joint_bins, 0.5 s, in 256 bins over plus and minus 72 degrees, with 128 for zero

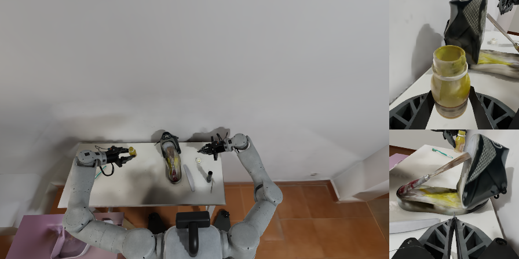R joints -24 -48 31 -68 41 3 74, 511 -59 131, 1 91 -42, 99 6 16, 2. L joints 8 -18 0 -62 -65 3 -71, 513 342 125, 41 -77 -48, -88 -48 2, 42. Camera -81 13 1212, 57 -4 -82, -4 -100 2

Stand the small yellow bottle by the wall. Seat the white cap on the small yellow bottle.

122 126 123 138 125 127 129 162 128 128 128 128 128 128 128 0
